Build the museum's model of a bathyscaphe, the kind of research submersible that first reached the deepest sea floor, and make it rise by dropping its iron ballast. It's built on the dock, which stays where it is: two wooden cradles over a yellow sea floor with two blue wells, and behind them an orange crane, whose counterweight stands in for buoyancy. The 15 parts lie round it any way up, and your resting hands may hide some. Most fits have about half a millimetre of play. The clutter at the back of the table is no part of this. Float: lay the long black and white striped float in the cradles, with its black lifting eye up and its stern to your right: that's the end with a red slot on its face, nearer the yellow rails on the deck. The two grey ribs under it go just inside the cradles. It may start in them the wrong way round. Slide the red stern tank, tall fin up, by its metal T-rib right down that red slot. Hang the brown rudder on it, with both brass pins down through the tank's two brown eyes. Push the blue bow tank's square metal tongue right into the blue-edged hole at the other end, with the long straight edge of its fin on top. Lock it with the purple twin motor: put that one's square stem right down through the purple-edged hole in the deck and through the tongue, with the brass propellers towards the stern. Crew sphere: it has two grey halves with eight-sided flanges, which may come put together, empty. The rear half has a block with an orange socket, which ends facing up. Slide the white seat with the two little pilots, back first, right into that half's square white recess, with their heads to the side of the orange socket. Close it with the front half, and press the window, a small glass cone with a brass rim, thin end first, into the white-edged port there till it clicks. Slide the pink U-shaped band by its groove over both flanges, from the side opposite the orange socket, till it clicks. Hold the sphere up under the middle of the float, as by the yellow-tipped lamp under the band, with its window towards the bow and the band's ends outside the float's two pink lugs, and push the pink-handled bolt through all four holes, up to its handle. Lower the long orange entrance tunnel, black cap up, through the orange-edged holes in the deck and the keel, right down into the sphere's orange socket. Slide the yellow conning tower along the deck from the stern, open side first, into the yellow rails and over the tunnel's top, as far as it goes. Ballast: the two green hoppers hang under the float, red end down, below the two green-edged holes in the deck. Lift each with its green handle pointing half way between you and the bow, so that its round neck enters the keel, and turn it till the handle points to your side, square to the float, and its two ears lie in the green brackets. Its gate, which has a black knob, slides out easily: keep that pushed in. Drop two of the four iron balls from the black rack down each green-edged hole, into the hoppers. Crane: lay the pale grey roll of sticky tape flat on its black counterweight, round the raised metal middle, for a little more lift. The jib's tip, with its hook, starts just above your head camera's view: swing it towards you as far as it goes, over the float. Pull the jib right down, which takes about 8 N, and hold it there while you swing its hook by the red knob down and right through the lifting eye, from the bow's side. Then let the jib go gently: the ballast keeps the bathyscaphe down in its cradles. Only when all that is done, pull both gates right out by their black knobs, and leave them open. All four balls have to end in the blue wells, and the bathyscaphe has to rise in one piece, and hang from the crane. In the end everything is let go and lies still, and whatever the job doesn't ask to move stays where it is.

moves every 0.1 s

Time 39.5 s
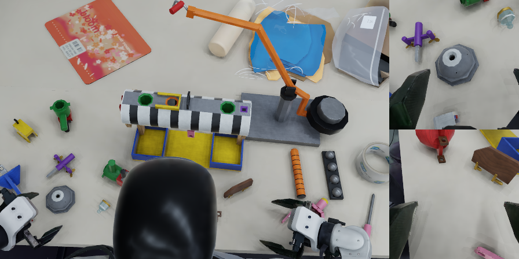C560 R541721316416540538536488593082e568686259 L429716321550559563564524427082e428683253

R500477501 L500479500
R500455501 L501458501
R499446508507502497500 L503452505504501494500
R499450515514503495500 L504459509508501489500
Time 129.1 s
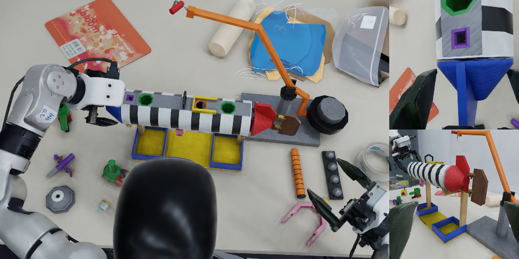C560 R561680327433479571572500569081e576671258 L467681363551581529486541410071e429654308

L500500499500501500508
L498499500
L498499500
hold
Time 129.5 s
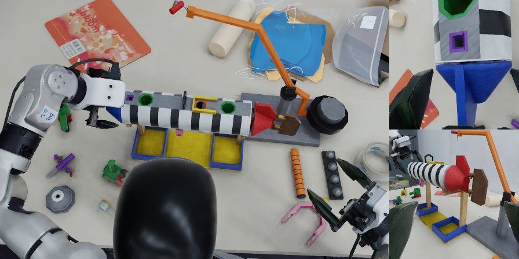C560 R561680327433479571572500569081e576671258 L467681363552581529485541410075e429654308

hold
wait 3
L494486496
L489473491
L505466491506503494500
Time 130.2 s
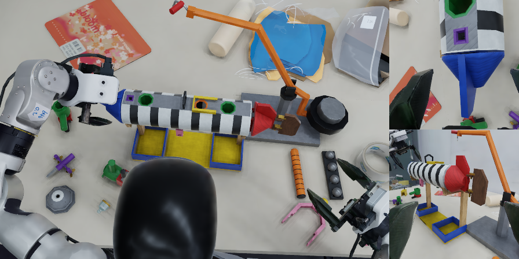C560 R561680327433479571572500569081e576671258 L464674362552580530486543411075e429652307

L524468493510506489500
L539469494513509485500
L544470494513509484500
L542471493512507482500
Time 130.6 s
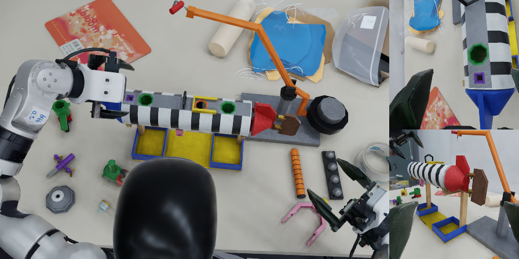C560 R561680327433479571572500569081e576671258 L476663360567564537487559420075e428652306

L540472492511507481500
L536474491510506480500
L532473492510506479500
L527475491509505479500
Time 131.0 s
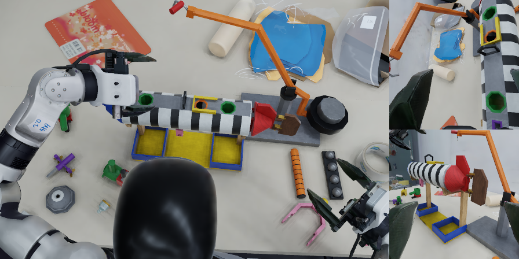C560 R561680327433479571572500569081e576671258 L488654358582541539499570429075e427654306

L522475492509504478500
L518477492508503478500
L513477493507502477500
L509479494506502477500
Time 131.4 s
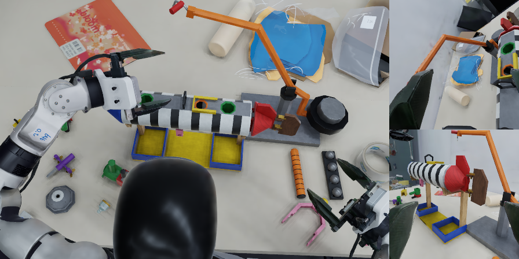C560 R561680327433479571572500569081e576671258 L493647356590514540517574435075e426657305

L505481495505501476500
L501483495504501476500
L499485495504500476500
L496486495503500476500e500523497
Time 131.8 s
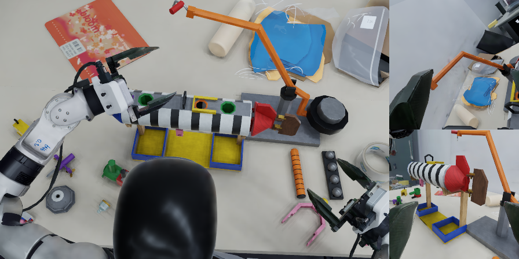C560 R561680327433479571572500569081e576671258 L493642356590487541538569438075e425663303

L493488495503499476500e501525497
L489490496502498476500
L488492496503497477500
L487496496501497477500
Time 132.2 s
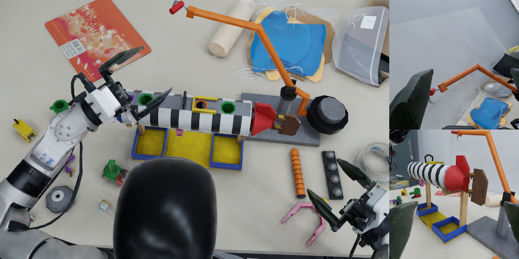C560 R561680327433479571572500569081e576671258 L490640356582465544556557440075e426671302

L485498496501497477500
L484501496500497478500
L483503496499497478500
L482506496498496478495
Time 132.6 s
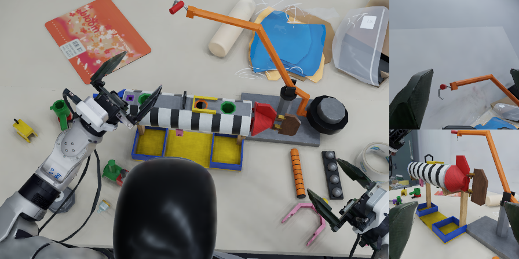C560 R561680327433479571572500569081e576671258 L483641356565442550575535443075e427680299

L482507496498496478495
L483508495497496479490
L485509496497497482490
L488508496498498486490
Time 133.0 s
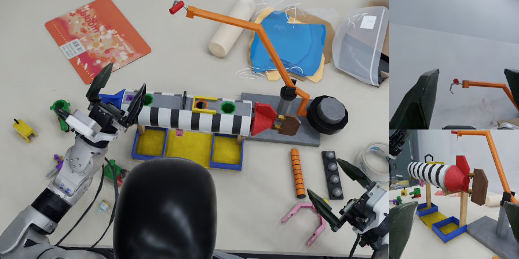C560 R561680327433479571572500569081e576671258 L477644356546431556584513447062e430687296

L492507496498498489490
L493507497498498491490
L495507497498499493490
L496506496498500493490
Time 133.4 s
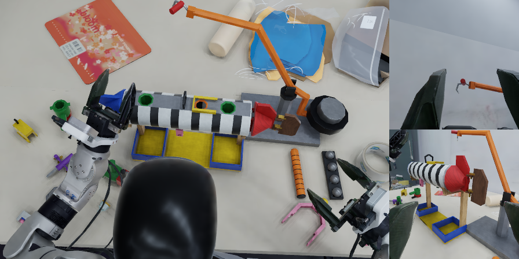C560 R561680327433479571572500569081e576671258 L474645356536428559586502450047e432690295

L496508497497499493490
L496508497498499493490
L499505496499500496490
L501503497500501498490
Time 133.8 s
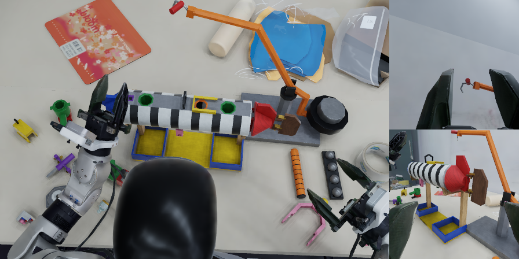C560 R561680327433479571572500569081e576671258 L472647356530426561587495452032e433692294

L503503498499501500490
L503503498499501500491
L504502498499502500495
L504502497
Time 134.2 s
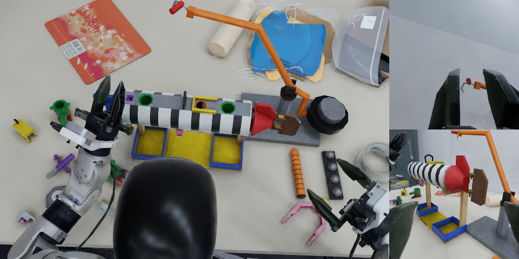C560 R561680327433479571572500569081e576671258 L472647356530426561587495452021e433692293

L503503498e503504497
L503502498e503504497
hold
hold
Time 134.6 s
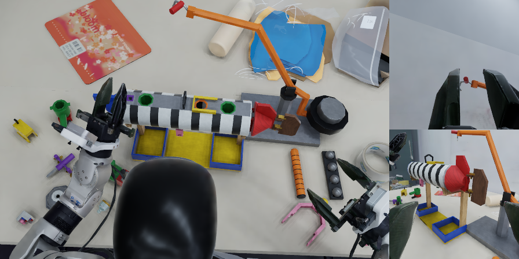C560 R561680327433479571572500569081e576671258 L472647355530427561587495450021e434693293

hold
hold
L492506500498498492500
L484513501495495485500
L479517500494494480500
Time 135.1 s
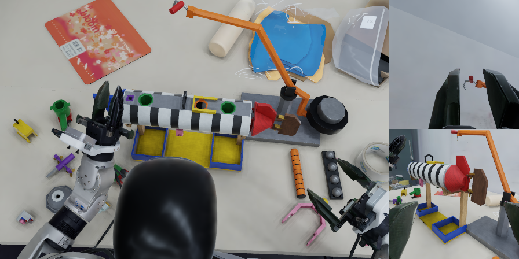C560 R561680327433479571572500569081e576671258 L469650355520427565587483454021e436696291

L478518500493493480500
L479519500493494480500
L480519500492494480500
L480519500492494480500
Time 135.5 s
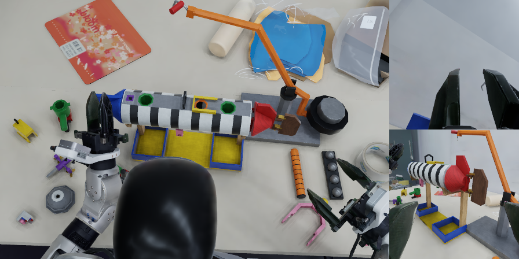C560 R561680327433479571572500569081e576671258 L462657356496431573583457464021e441701287

L480520501492494480500
L481520500492494480500
L482521501491494480500
L483521500490495480500
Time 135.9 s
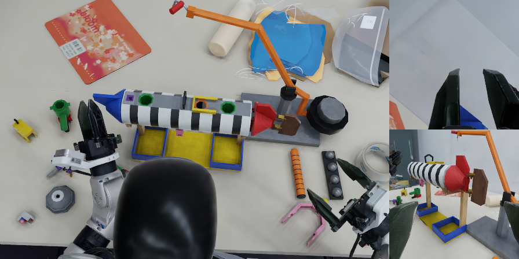C560 R561680327433479571572500569081e576671258 L454664356474443578572435477021e447704284

L484520500490495480500
L485521500490495480500e517507494
L486521501490495480500e518506495
L486521501490495481500
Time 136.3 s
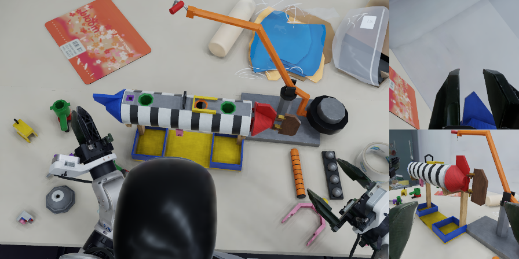C560 R561680327433479571572500569081e576671258 L448670356456462581555417491021e452706283

L488520501490495481500
L489521501489495480500
L491520501489496480500
L492519501490496481500
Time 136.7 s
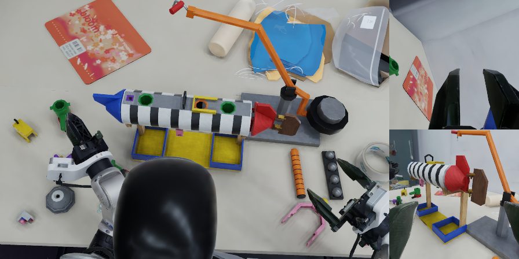C560 R561680327433479571572500569081e576671258 L442677357443485581533406506021e456707283

L493520501490496481500
L494521501489496481500
L495522500489496480500
L496522500489496480500
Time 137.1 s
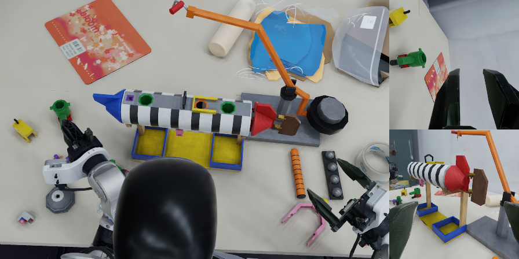C560 R561680327433479571572500569081e576671258 L438685357436510576509403521021e459707286

L497523499489497480500
L499525498489497481500
L500526498489497481500
L502528497489497480500
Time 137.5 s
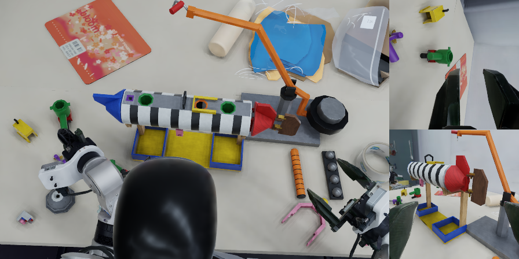C560 R561680327433479571572500569081e576671258 L435693355437535569484407533021e462706288

L504531496489497480500e517499505
L507533495489497481500e520499502
Re500500500 L507522498493499489500e510499502
L506518499494500491500
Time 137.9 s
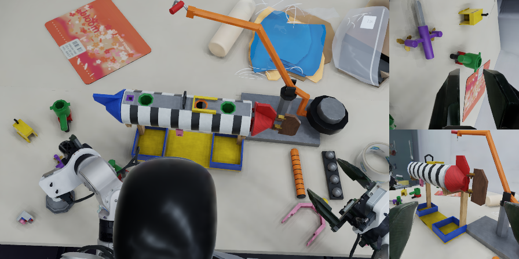C560 R561680327433479571572500569081e576671258 L434703353442555560464416541021e466706289

L508516500496500492500
Re500500500 L508511501497501494500e502499501
L509511501497501494500
Re500500500 L509506503498502496500e500500501
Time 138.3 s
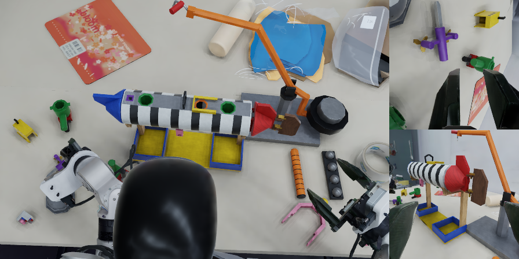C560 R561680327433479571572500569081e576671258 L434707352445561556457421544021e466706289

L509508502498502496500
Re500500500 L509505503499503497500e500500500
L510507502499503497500
Re500500500 L509506502499502498500e501500499
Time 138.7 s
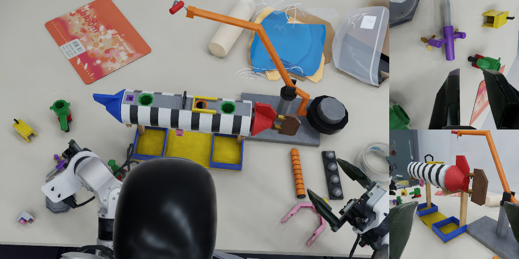C560 R561680327433479571572500569081e576671258 L434709352447565555453424545021e466706290

L508507501498502498500
L509507501498502497500
Re500500500 L509505502499503498500e500500499
L508506502499502498500
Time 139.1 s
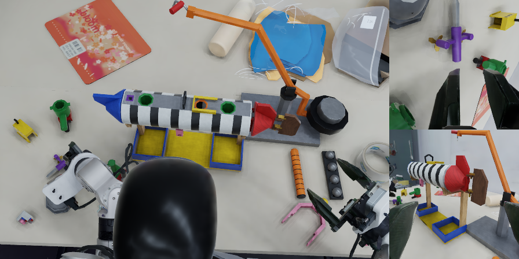C560 R561680327433479571572500569081e576671258 L435711351449567553450426545021e466706289

L509508501498502497500
Re500500500 L509505502498503498500e501500500
L509506501498502498500
L508505502499502498500
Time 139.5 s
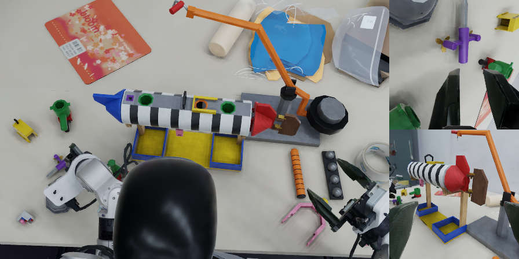C560 R561680327433479571572500569081e576671258 L435713351450570552448428546021e466706289

L508504502
L508502503500503499500
L508501503500503500500
L507501503499503500500
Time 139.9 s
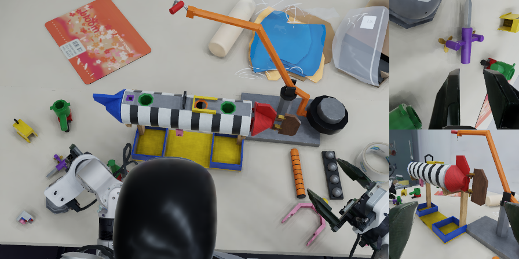C560 R561680327433479571572500569081e576671258 L435714351451570551446429546021e466706289

L507500502499503500500
L506500502
L504499502
L502499501
